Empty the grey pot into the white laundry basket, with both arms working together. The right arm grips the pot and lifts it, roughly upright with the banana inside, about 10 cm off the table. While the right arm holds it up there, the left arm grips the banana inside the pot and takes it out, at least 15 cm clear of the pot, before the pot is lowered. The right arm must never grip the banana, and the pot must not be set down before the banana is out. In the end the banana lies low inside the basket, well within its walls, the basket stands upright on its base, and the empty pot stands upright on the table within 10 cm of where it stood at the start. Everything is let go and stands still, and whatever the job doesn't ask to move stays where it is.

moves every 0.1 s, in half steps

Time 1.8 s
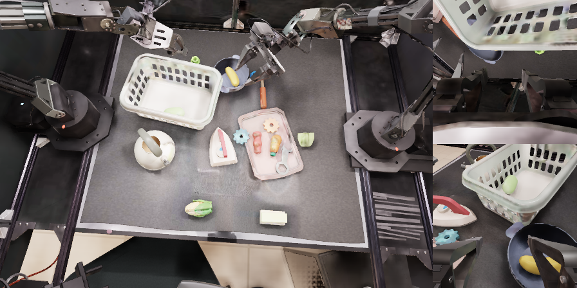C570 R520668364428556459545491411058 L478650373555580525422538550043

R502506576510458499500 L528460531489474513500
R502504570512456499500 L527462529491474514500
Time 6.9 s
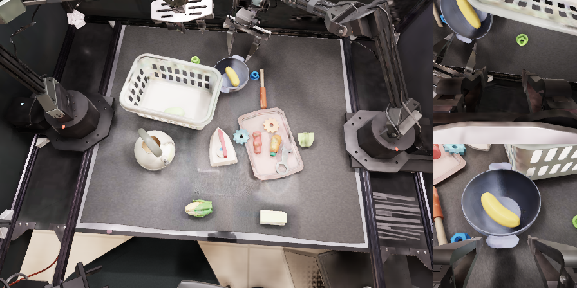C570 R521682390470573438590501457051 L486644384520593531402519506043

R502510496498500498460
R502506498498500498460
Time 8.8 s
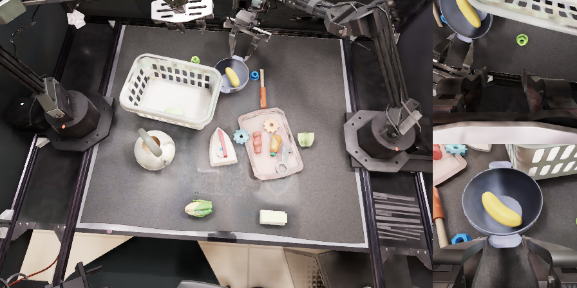C570 R522683389471572437590499457043 L486644384520593531402519506043

R546454504500510498490
R557434513502516502490
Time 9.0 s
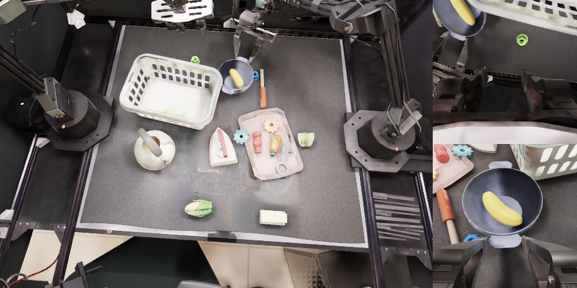C570 R525682388472572436590496456043 L486644384520593531402519506043

R555414523504528504490
R551406527506536504490
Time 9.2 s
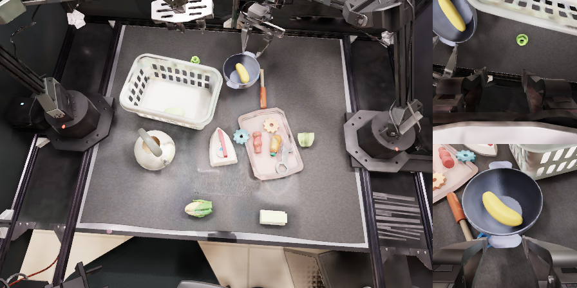C570 R530677389468572439587496450043 L486644384520593531402519506043

R539408528506544504490
R531412526506546504490
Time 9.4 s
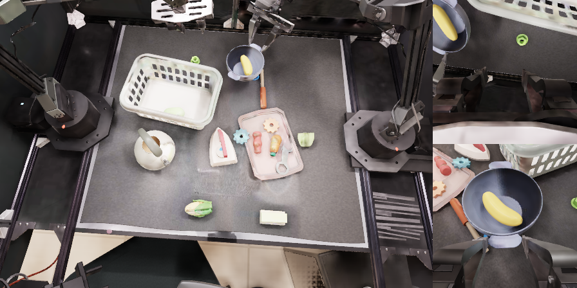C570 R535669392459573446577496437043 L486644384520593531402519506043

R523420525504546506490
R519424525502544506490
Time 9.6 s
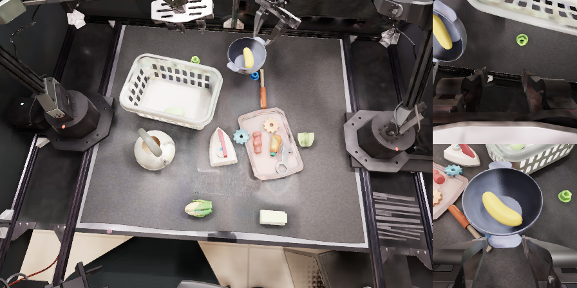C570 R537664393452574452568497427043 L486644384520593531402519506043

R515438521502534506490
R511452517502526506490
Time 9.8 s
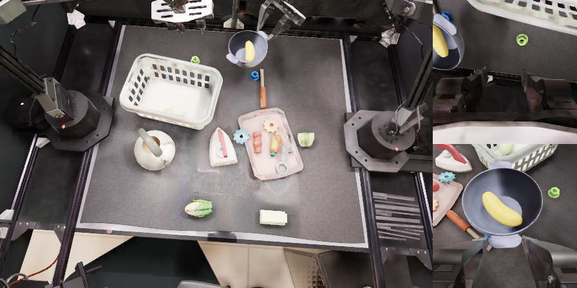C570 R538661395449574456562497422043 L486644384520593531402519506043

R504466510502516506490
R500474506502508506490
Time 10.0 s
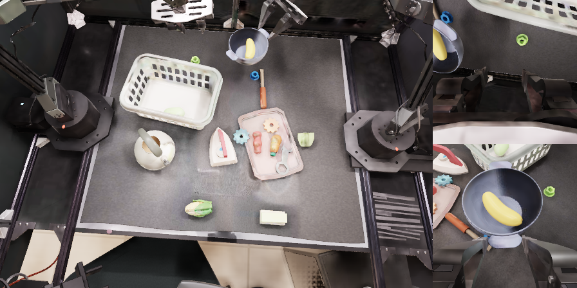C570 R539659395446574459558498419043 L486644384520593531402519506043

R500478506502504506490
R500480506
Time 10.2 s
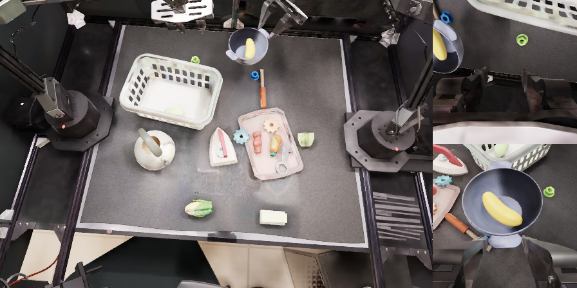C570 R538659395446573459558498419043 L486644384520593531402519506043

R500480508
R500480508
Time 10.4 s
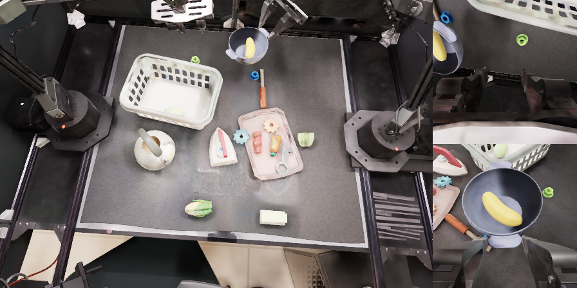C570 R538658395445573460558498418043 L486644384520593531402519506043

R500484504
R500490504
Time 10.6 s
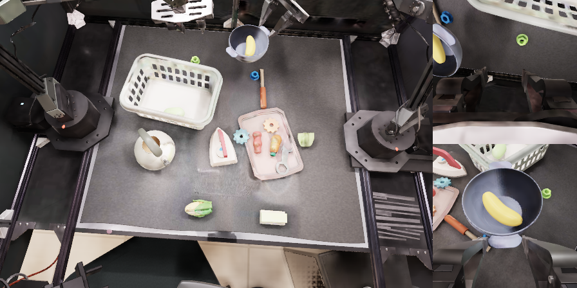C570 R539657396444573460557499418043 L486644384520593531402519506043

R500494502
hold
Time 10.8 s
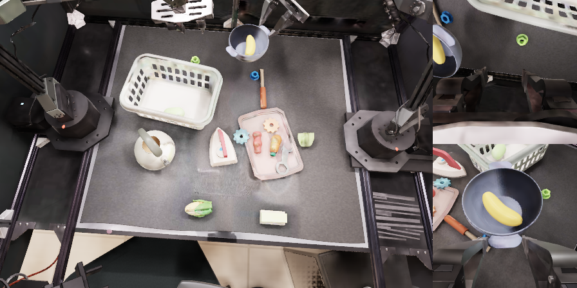C570 R539657396444573461557500418043 L486644384520593531402519506043

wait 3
L518500501500500502500
L536500502
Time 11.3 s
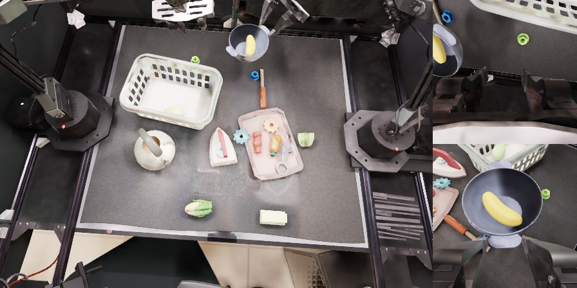C570 R539657396444573461557500418043 L488643384520593531402519506043

L560502501498502506500
L576504500498502508500
